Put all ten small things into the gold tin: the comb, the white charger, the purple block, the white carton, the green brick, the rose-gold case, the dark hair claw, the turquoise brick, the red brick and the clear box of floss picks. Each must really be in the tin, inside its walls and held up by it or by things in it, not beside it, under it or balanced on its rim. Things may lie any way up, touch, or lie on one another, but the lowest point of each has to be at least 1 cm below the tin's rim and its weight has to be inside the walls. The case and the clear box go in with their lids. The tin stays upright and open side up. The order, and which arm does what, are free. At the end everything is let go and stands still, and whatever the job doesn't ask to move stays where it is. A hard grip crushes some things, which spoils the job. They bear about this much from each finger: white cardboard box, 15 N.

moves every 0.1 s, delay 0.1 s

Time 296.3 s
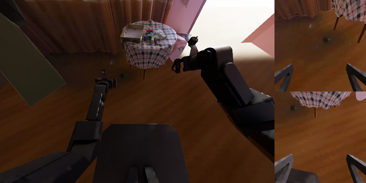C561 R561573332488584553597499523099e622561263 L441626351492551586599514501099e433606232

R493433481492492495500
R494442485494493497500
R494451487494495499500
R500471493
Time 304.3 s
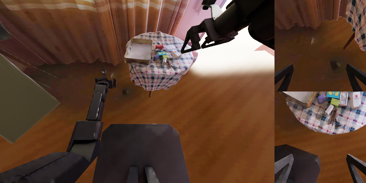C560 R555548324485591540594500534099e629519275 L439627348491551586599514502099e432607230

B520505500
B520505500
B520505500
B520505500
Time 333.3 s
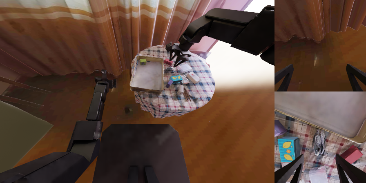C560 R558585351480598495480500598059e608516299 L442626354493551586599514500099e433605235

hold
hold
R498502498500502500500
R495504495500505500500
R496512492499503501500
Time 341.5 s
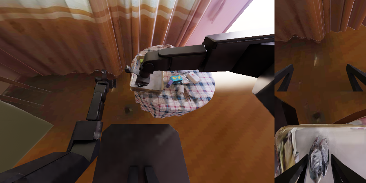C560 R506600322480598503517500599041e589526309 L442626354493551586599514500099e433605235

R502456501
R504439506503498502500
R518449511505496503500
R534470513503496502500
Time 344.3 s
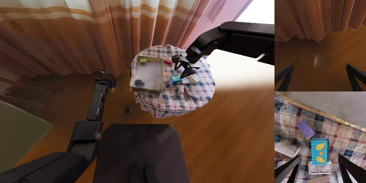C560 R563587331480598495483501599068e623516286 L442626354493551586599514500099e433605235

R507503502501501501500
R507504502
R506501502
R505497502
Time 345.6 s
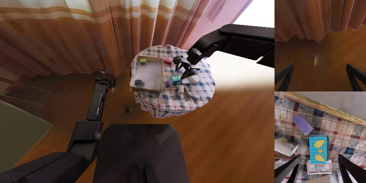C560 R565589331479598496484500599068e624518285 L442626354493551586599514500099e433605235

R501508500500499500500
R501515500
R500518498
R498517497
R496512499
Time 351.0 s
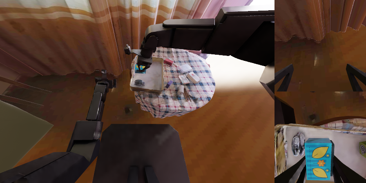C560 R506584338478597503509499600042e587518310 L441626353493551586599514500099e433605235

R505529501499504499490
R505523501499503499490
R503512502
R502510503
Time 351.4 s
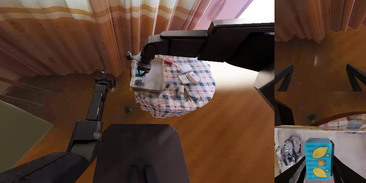C560 R507592338479598502514501599042e587522310 L442626354493551586599514500099e433605235

R502511502501502499490
R502512501
R501511498
R500509500
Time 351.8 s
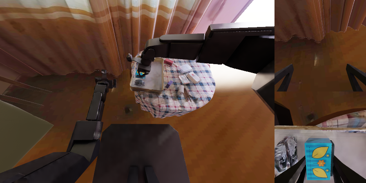C560 R507596338479598504516500599042e587524310 L442626354493551586599514500099e433605235

R500509500500501499490
R501510501
R501507500
R501504501
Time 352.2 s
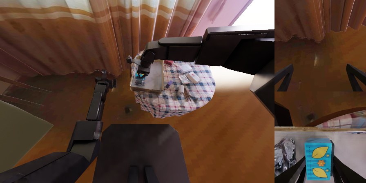C560 R507599338479598504517500599042e586525310 L442626354493551586599514500099e433605235

R501502501
R501501501
hold
hold
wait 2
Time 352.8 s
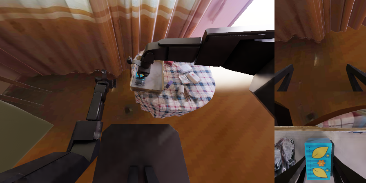C560 R507599338479598504517500599042e586526310 L442626354493551586599514500099e433605235

hold
hold
R500499501500500500514
R500499501500500500509
R500499501500500500506
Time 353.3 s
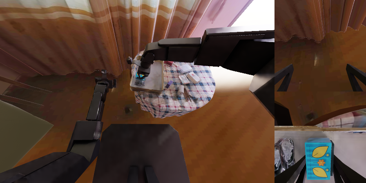C560 R507599338480598504517500599047e586526310 L442626354493551586599514500099e433605235

hold
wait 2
R500488500
R500476500
R503457499
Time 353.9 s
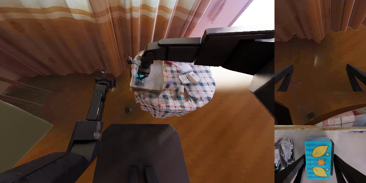C560 R508598338481598502517501598051e587524309 L442626354493551586599514500099e433605235

R507444499502501502500
R520456495503501502500
R535476491502502501500
R541488485
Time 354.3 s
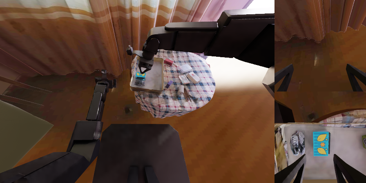C560 R511584336480598504517500598051e591517308 L442626354493551586599514500099e433605235

R527490488
R525492488501502501526
R530493486501502501526
R540494483501502500515
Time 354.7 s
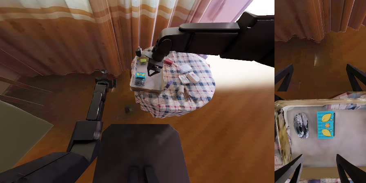C560 R523583330480598503519501598074e603516302 L441626353493551586599514500099e433605235

R530494490
R526494488501501500500
R531495486
R541496484501502500500
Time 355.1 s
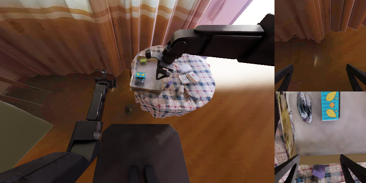C560 R532582326480598503521501598075e612515296 L441626354493551586599514500099e433605235

R531496490501503500500
R527496488501502500500
R530496485
R540496483500503500500
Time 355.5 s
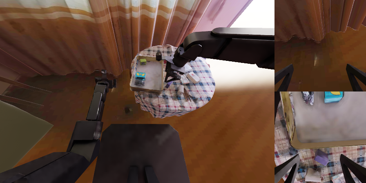C560 R543582321480598504523501597075e621514288 L441626354493551586599514500099e433605235

R531497489501504500500
R527499488
R530502484501501500500
R539504482500503499500
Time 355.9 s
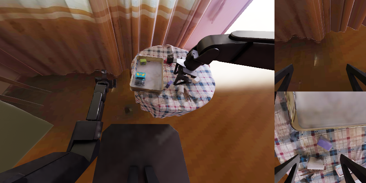C560 R554582316479598506525500597075e629513278 L442626354493551586599514500099e433605235

R529503487499503500500
R518514489
R514523490500502500500
R518529487497504499500
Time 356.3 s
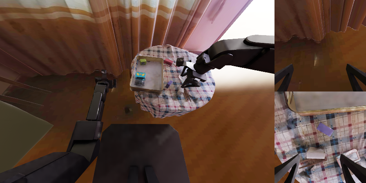C560 R562585314479597508526498597075e635513270 L442626354493551586599514500099e433605235

R514517490498503499500
R508513495
R505514497
R506517495
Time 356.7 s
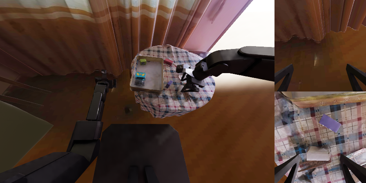C560 R565591311479598507527498596075e636516269 L442626354493551586599514500099e433605235

R505515496
R505511497
R504511497499502500500
R503510497
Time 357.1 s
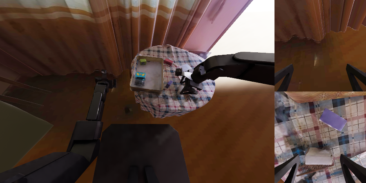C560 R566596311479598507528499596075e636517269 L442626354493551586599514500099e433605235

R503511497
R502510497
R502508497
R500505497
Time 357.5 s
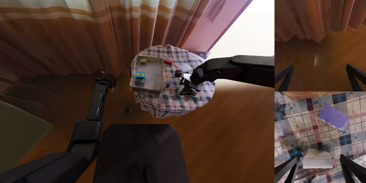C560 R566598311480598507530499595075e636519269 L442626354493551586599514500099e433605235

R500503498
R500503498
R501503498
R501502498
R500502498
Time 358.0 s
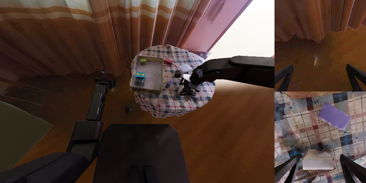C560 R566599311480598507530499595075e635519269 L442626354493551586599514500099e433605235

hold
hold
hold
hold
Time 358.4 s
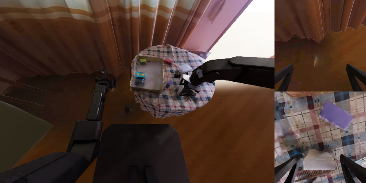C560 R566600310480598507530500595075e635519269 L442626354493551586599514500099e433605235

R500499500500500500461
R500499500500500500461
R500499500500500500475
R500499500500500500488
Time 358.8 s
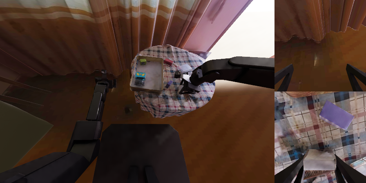C560 R566600310480598507530500595049e635519269 L442626354493551586599514500099e433605235

R500499500500500500488
R500499500500500500488
R500490500
R500480500
R496461503
R492444507503499501490
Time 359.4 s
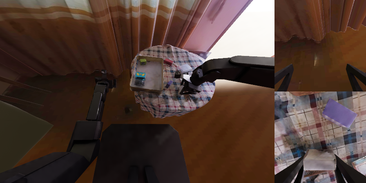C560 R566596308481598502530504595049e635517270 L442626354493551586599514500099e433605235

R474445513505497502490
R461457515504497501490
R452475511502495501490
R453484511503494501490
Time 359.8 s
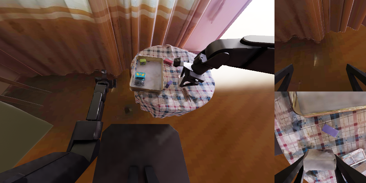C560 R556582312481598504529502596049e632513274 L442626354493551586599514500099e433605235

R461491509502496501490
R474492509502498501490
R474492509502498501490
R471493512
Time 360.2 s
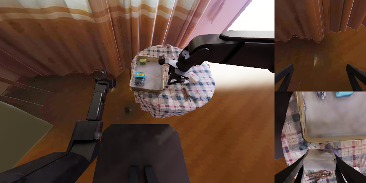C560 R541581314480598503524501597049e621514288 L442626354493551586599514500099e433605235

R462493513502498501490
R472493509501497501490
R476500510
R473506513502500500490
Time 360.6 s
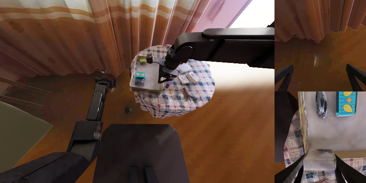C560 R530580317480598503521501598049e613515295 L442626354493551586599514500099e433605235

R465510512501497500490
R476508505
R493517504
R502523504e497507502
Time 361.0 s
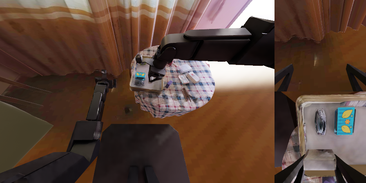C560 R519583320479598504518500598049e604517302 L441626354493551586599514500099e433605235

R504528501498500499490e497509502
R503521502
R500512502
R500510501
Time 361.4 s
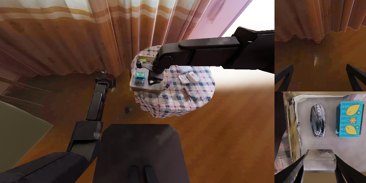C560 R520591321479598503518500598049e603521302 L442626354493551586599514500099e433605235

R500510501
R500511501
R501510500
R501509501500499500490
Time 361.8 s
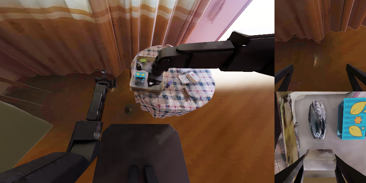C560 R520595321479598503518500598049e602523302 L442626354493551586599514500099e433605235

R501508501
R501509502
R500506501
R500503500
